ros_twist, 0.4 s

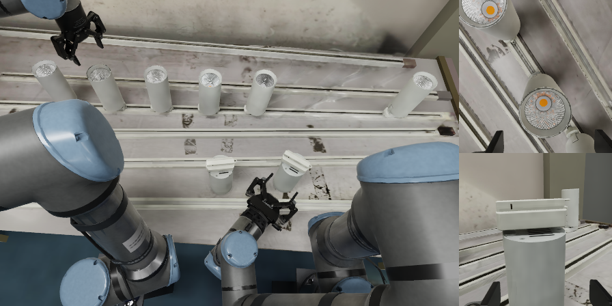R 308 -169 119, 80 -59 -13, -59 -80 -2, 88. L 615 443 277, -3 6 -100, 86 -50 -6, 88. Camera 35 -9 892, 42 2 -91, 7 -100 2

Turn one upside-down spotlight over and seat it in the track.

right_twist: {linear: {x: 0.047, y: -0.030, z: -0.038}, angular: {x: -0.08, y: -0.06, z: 0.12}}
right_gripper: {position: 0.088}
left_twist: {linear: {x: 0.000, y: 0.000, z: 0.000}, angular: {x: 0.00, y: 0.00, z: 0.00}}
left_gripper: {position: 0.088}
